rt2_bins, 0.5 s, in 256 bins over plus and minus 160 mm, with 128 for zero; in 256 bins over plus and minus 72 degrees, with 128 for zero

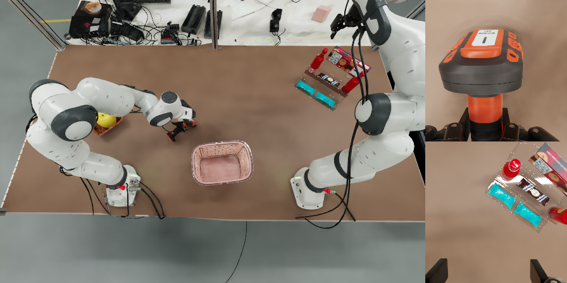R 563 -555 488, -4 -4 -100, -4 -100 4, 88. L 304 215 53, 0 1 -100, -73 -68 -1, 36. Camera -183 7 1174, 34 1 -94, 2 -100 0

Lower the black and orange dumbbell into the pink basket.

0 128 128 128 128 128 128 1 128 128 128 128 128 128 254
